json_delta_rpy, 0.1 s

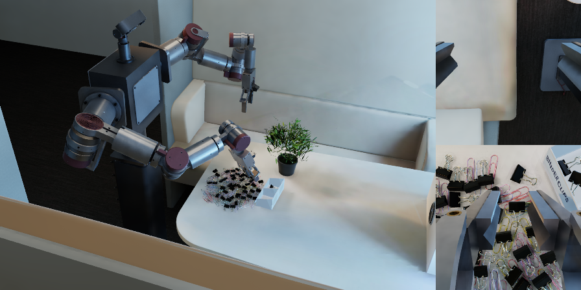R 471 20 58, 18 43 -88, 88 -48 -5, 26. L 311 463 109, -1 -1 -100, -2 -100 1, 82. Camera 858 -1477 1267, -28 78 -56, 94 34 0

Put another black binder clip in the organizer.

{"right": {"position": {"x": -0.6, "y": 2.4, "z": -6.5}, "rotation": {"roll": -0.8, "pitch": 0.5, "yaw": 0.2}}}
